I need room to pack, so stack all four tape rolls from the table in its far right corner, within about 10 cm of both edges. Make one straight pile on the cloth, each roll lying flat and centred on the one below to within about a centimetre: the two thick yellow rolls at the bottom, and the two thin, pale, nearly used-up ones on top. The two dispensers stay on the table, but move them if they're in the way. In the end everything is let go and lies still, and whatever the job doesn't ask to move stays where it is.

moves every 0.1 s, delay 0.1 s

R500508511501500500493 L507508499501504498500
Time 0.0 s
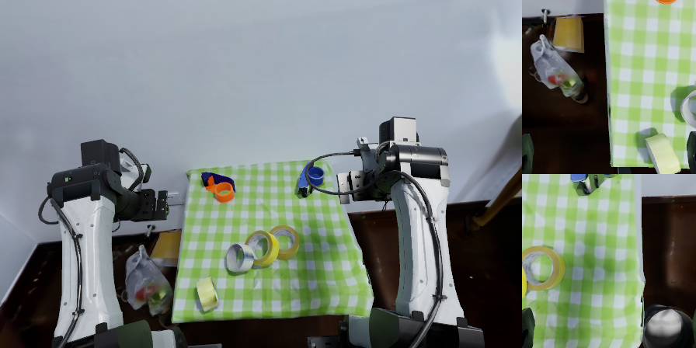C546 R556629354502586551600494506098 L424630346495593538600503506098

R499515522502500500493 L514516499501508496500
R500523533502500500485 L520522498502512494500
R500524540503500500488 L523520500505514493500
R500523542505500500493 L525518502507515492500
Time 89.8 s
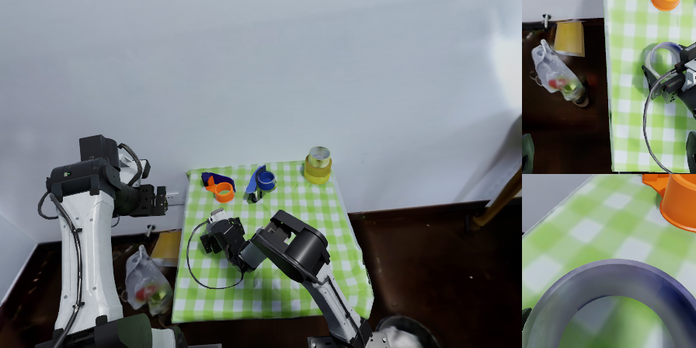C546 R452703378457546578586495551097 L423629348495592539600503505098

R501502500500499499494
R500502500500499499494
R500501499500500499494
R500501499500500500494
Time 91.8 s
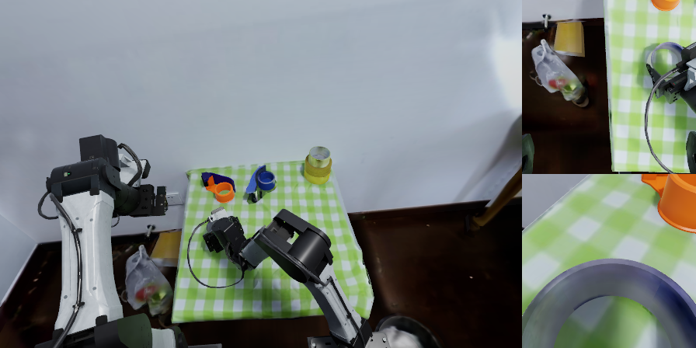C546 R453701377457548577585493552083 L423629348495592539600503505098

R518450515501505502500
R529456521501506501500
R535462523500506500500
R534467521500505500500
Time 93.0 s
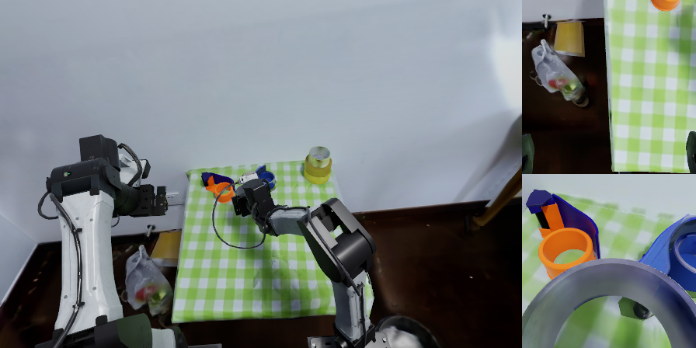C546 R481681399473548583594493534083 L423629348495592539600503505098

R532469520502503501500
R532468520502503502500
R532467520502503502500
R531467520503503502500
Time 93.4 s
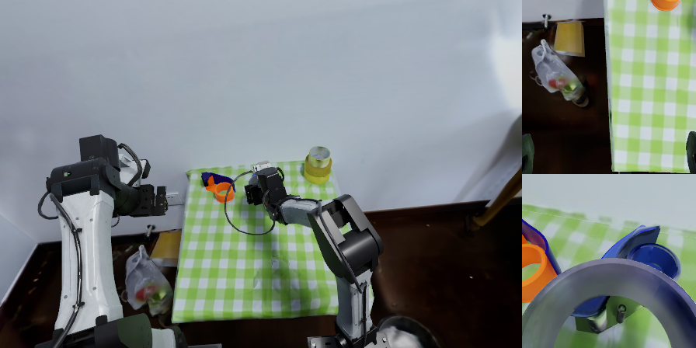C546 R493678407478549585596493528083 L423629348495592539600503505098

R532468520503504501500
R532470520502504501500
R532472520502504501500
R533475521501504500500
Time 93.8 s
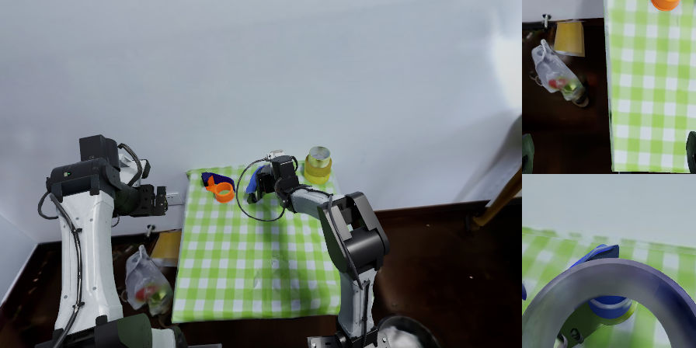C546 R504672416483547587597494522083 L423629348495592539600503505098

R533480520500503500500
R532486520499503500500
R532492520498503500500
R532496520497504499500
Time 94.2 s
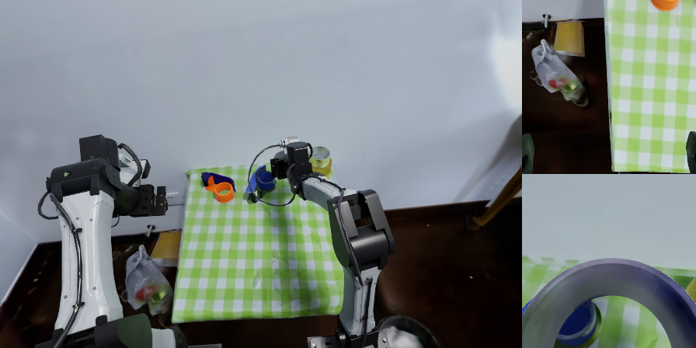C546 R516665424489544589599494516083 L423629348495592539600503505098

R531496520497503499500
R532494521498504500500
R533494521498504500500
R533494521498504500500
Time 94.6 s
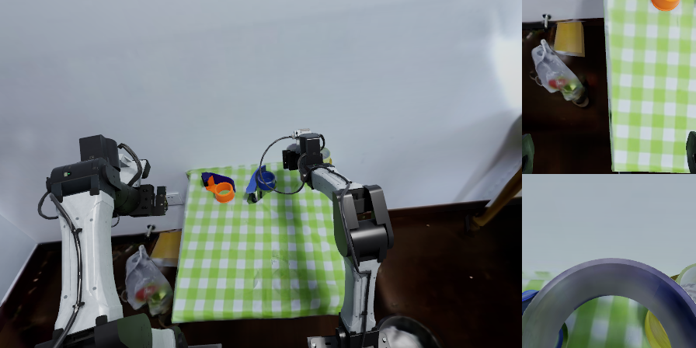C546 R528663432494545589599494510083 L423629348495592539600503505098

R533496521498504500500
R533498520498504500500
R530500519498503500500
R520500512
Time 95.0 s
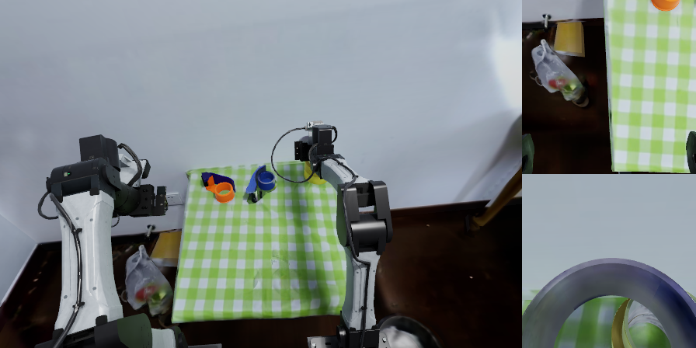C546 R540662441500545589600494503083 L423629348495592539600503505098

R516502510
R513502508498500500500
R512502509
R510503507
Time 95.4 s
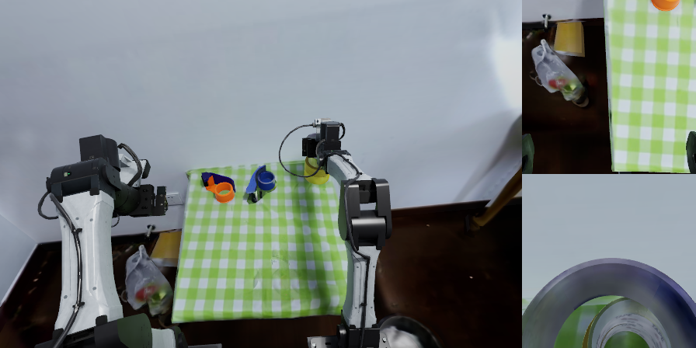C546 R546663445502546589600494501083 L423629348495592539600503505098

R510502505
R507500503
R504500503
R502502503
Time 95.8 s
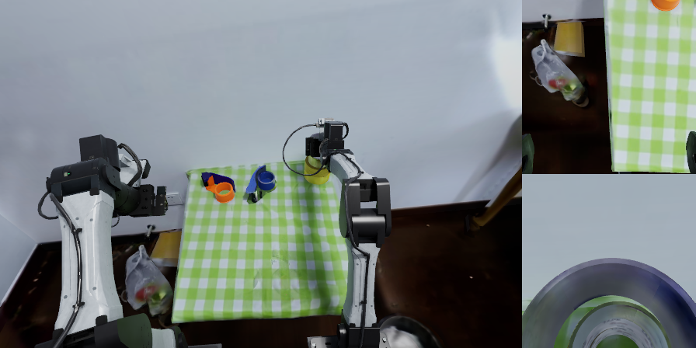C546 R550664447503546589600494500083 L423629348495592539600503505098

R502504503
R503505503
R504502503
R502498502
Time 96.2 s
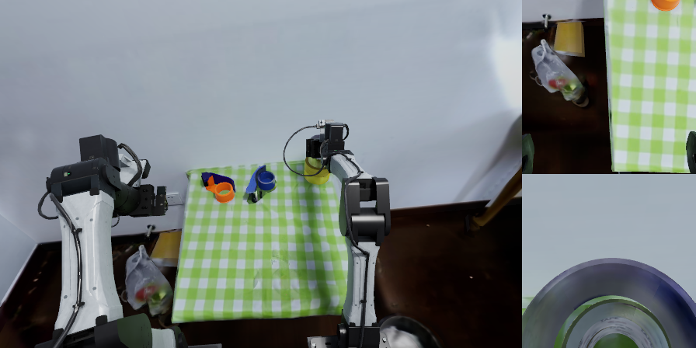C546 R550667448502548588600494501083 L423629348495592539600503505098

R501494502
R500492502
R499492502
R500492502
R500492502
R500493502
